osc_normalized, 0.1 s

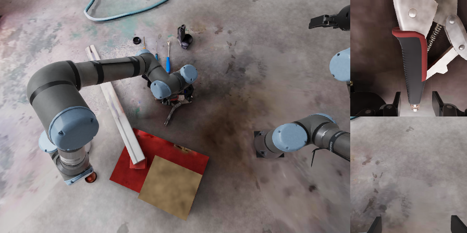R 372 -554 431, 48 2 -88, 0 -100 -2, 88. L 250 53 31, 1 42 -91, -100 -2 -2, 45. Camera -143 -21 1060, 27 0 -96, -1 -100 -1

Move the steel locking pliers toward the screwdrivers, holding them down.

[0.000, 0.000, 0.000, 0.000, 0.000, 0.000, -1.00, 0.003, 0.003, -0.007, 0.000, 0.000, 0.000, -0.03]
